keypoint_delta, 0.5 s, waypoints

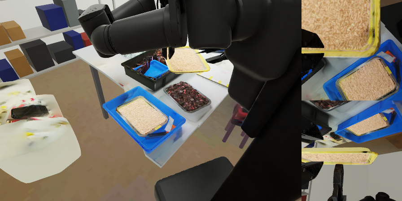R 276 380 747, -96 27 -10, -27 -96 -3, 45. L 81 375 726, 7 100 0, -99 7 -11, 12. Camera 657, 0 67 74, 100 0 0

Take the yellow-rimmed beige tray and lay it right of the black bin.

R459511497498495500501504500 L500500500512499502488500499
